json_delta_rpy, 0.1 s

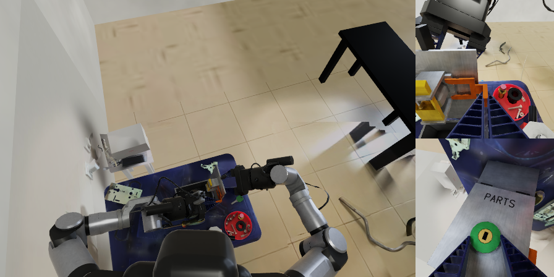R 415 -112 195, 12 74 -66, -91 -19 -38, 46. L 332 -88 198, 26 -90 -35, -96 -28 2, 7. Camera 73 -40 1272, 46 0 -89, 1 -100 1

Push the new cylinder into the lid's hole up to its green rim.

{"right": {"grip": 0.01}, "left": {"position": {"x": 3.4, "y": 0.7, "z": 1.1}, "rotation": {"roll": -0.2, "pitch": -0.1, "yaw": 0.0}, "grip": 0.00}}
